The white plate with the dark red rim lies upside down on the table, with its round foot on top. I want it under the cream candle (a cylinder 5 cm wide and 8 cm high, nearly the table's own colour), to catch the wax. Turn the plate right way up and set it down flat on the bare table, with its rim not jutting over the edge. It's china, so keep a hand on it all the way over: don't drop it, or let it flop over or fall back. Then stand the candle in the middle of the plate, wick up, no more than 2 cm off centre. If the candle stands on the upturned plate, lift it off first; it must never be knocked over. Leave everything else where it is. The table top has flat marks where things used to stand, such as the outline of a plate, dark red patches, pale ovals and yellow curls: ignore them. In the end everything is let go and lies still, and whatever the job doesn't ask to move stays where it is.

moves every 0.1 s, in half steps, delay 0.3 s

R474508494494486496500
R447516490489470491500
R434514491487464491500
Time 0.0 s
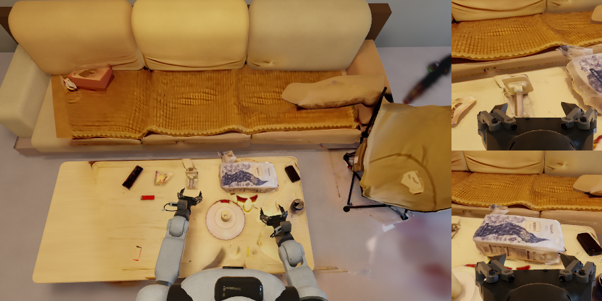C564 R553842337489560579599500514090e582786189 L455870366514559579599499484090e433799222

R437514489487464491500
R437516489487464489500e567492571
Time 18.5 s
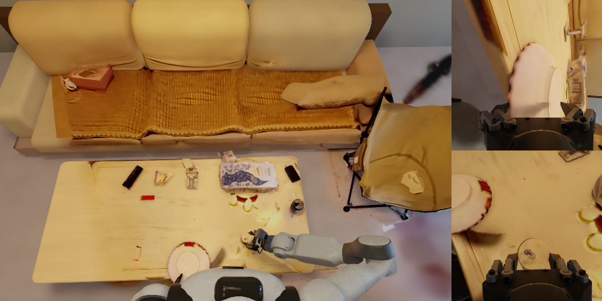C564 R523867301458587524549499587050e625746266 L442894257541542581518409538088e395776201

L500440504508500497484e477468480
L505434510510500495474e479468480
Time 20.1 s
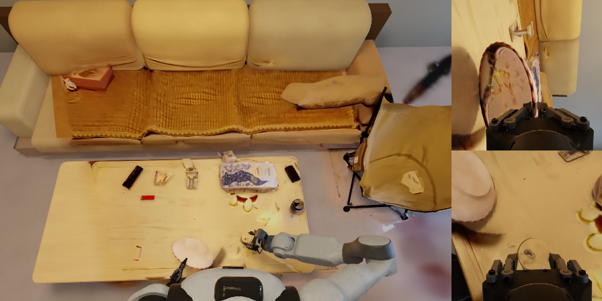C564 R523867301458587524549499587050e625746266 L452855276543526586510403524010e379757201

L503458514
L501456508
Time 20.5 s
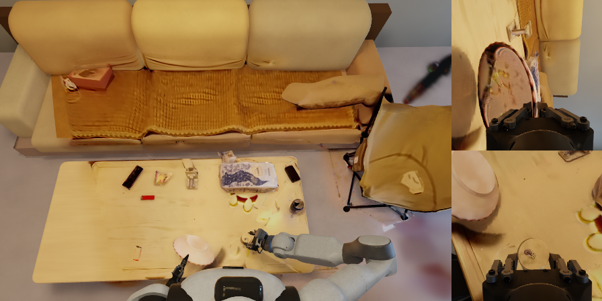C564 R523867301458587524549499587050e625746266 L454852280543527586510404525010e377756202

L502484504
L500492504
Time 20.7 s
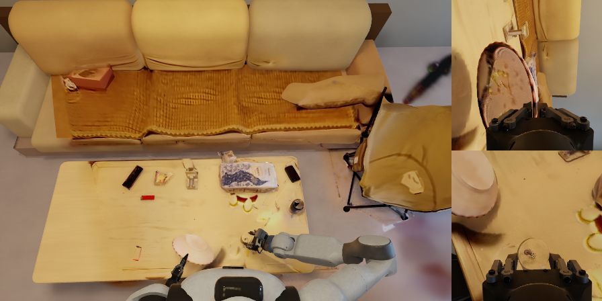C564 R523867301458587524549499587050e625746266 L454848280543527586510404525010e376753203

L502492506
L502492506
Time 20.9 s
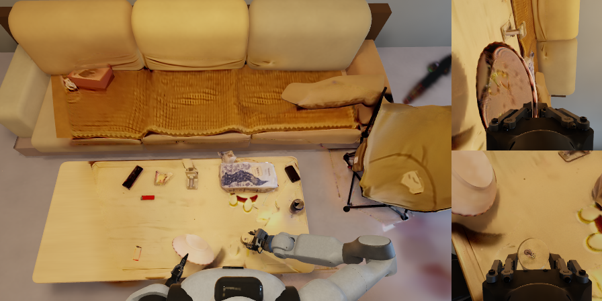C564 R523867301458587524549499587050e625746266 L454846280543526586510404524010e375752203

L502492506
L500492506
L500494504
L500496502
hold
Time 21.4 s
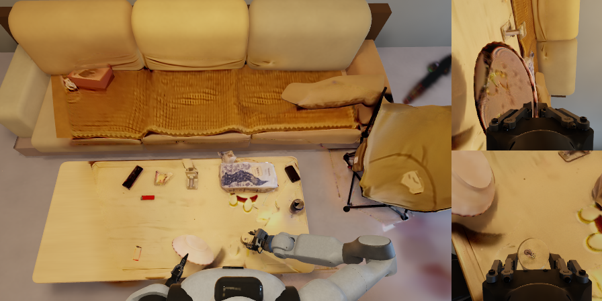C564 R523867301458587524549499587050e625746266 L454846280543526586510403524010e375752203

hold
L497496514489506509491
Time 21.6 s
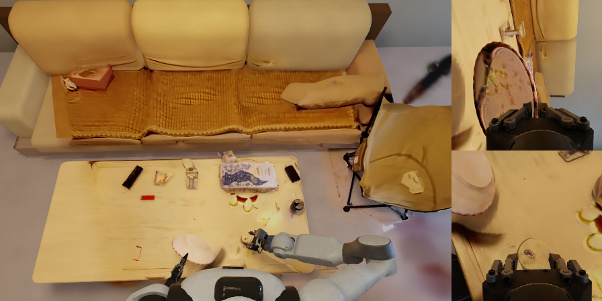C564 R523867301458587524549499587050e625746266 L454846280543526586510403524010e375752203

L492494528481510519491
L491486537478512521491
L497482538479512519491
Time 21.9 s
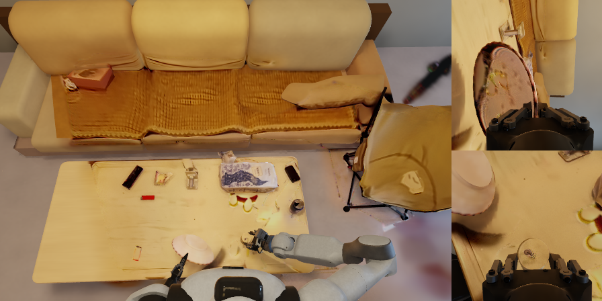C564 R523867301458587524549499587050e625746266 L454846280544528586511404525010e374750204

L495482536478512521491
L495484536478512521491
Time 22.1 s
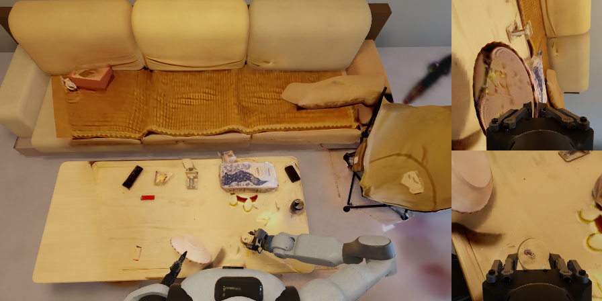C564 R523867301458587524549499587050e625746266 L452846283544538581520407532010e370744209

L495484536479512519491
L495484538479512519491
